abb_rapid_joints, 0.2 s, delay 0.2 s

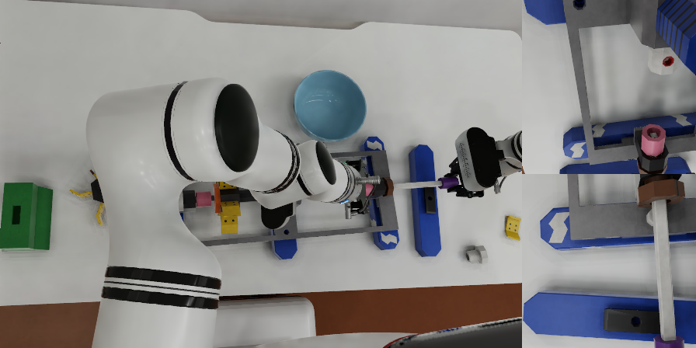R joints 70 75 -28 58 -25 35 -95, 326 -339 79, -5 1 -100, 100 6 -5, 22. L joints -95 -97 10 -81 -18 3 -75, 297 -115 157, 10 -58 -81, 99 0 12, 40. Camera 153 197 892, 23 -17 -96, -5 -98 17
T_ROB_R: MoveAbsJ [69.9,74.6,-28.0,57.6,-25.2,35.2,-95.4], vmax, fine, tool0;
T_ROB_R: g_MoveTo 21.9;
T_ROB_L: MoveAbsJ [-95.2,-97.4,9.9,-80.6,-17.5,2.8,-75.3], vmax, fine, tool0;
T_ROB_L: g_MoveTo 39.9;

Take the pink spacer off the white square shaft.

T_ROB_R: g_MoveTo 0.0;
T_ROB_L: MoveAbsJ [-96.8,-100.7,11.6,-74.1,-20.2,-1.3,-77.8], vmax, fine, tool0;
T_ROB_L: g_MoveTo 40.2;
